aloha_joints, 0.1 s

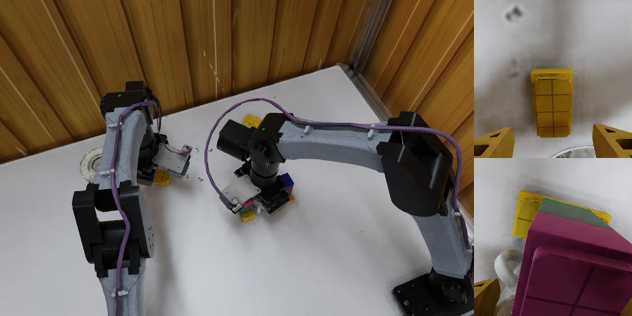R joints 39 127 98 -60 -2 -67, 328 -35 34, 0 4 -100, 96 28 1, 74. L joints -15 148 137 -79 0 110, 479 181 44, 0 0 -100, -81 58 0, 50. Camera 5 145 803, 49 -19 -85, -36 -93 0
[-0.266, 2.583, 2.397, -1.385, 0.003, 1.926, 0.54, 0.687, 2.214, 1.712, -1.042, -0.040, -1.166, 0.80]

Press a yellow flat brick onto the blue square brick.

[-0.266, 2.583, 2.397, -1.385, 0.003, 1.926, 0.53, 0.686, 2.177, 1.830, -1.226, -0.039, -1.166, 0.81]
